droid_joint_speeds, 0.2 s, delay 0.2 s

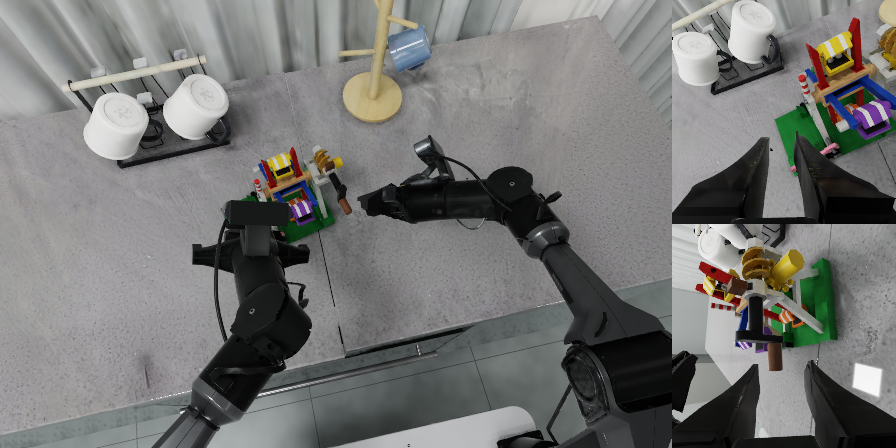R joints -2 108 -79 72 58 -29, 435 -113 123, 33 83 -45, 12 -51 -85, 35. L joints -49 100 -91 51 59 -53, 407 81 179, 78 15 -60, -8 -94 -34, 18. Camera 141 -2 759, 39 -7 -92, -20 -98 -1

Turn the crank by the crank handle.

[-0.01, 0.02, -0.02, 0.00, 0.02, 0.01, 0.65, 0.00, 0.01, -0.02, 0.00, 0.02, 0.04, 0.82]
